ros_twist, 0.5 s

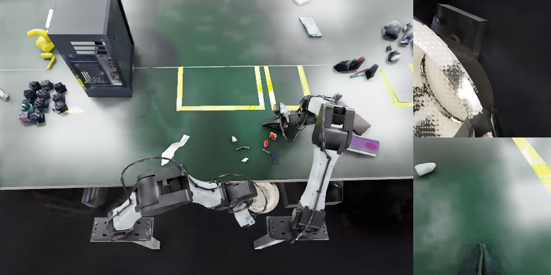R 421 -247 12, 6 91 -41, 99 -9 -6, 0. L 114 -142 -52, 17 -51 -85, -31 79 -53, 13. Camera -124 27 939, 46 -2 -89, -1 -100 1

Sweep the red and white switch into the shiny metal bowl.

right_twist: {linear: {x: 0.001, y: 0.000, z: 0.001}, angular: {x: 0.01, y: -0.01, z: -0.01}}
right_gripper: {position: 0.000}
left_twist: {linear: {x: -0.001, y: 0.000, z: 0.000}, angular: {x: 0.01, y: 0.01, z: 0.00}}
left_gripper: {position: 0.000}
